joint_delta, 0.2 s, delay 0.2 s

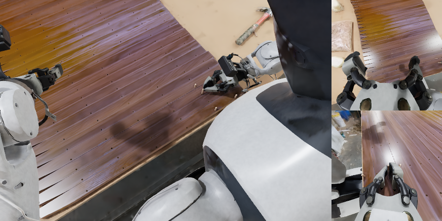R joints 9 -17 -45 -117 -38 -18 -18, 316 -111 58, 25 90 -35, 96 -27 0, 4. L joints 67 -22 -108 -122 11 12 -75, 453 348 341, 77 -21 -60, -26 -97 1, 120. Camera 10 274 807, 37 -26 -89, -56 -83 1

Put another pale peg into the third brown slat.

R486488497512495511485496
